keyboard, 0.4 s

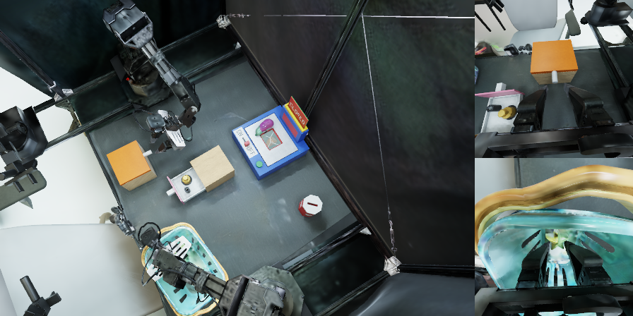R -202 1135 -2, -3 100 1, 71 1 70, 28. L -286 1076 379, -72 57 -40, -48 1 88, 35. Camera 1193, 0 95 30, 100 0 0

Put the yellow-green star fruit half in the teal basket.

R> z33
